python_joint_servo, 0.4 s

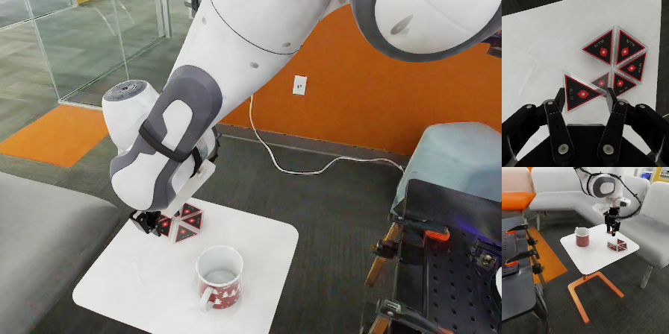R joints 17 63 -16 -89 13 149 3, 666 11 66, -1 -12 -99, -11 -99 12, 61. Camera 312 412 632, 29 -73 -61, -91 -40 5
arm.servo_j([0.297, 1.101, -0.279, -1.545, 0.219, 2.596, 0.056])
arm.gripper.move(0.061)

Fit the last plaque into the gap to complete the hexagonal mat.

arm.servo_j([0.287, 1.240, -0.284, -1.363, 0.211, 2.544, 0.078])
arm.gripper.move(0.021)
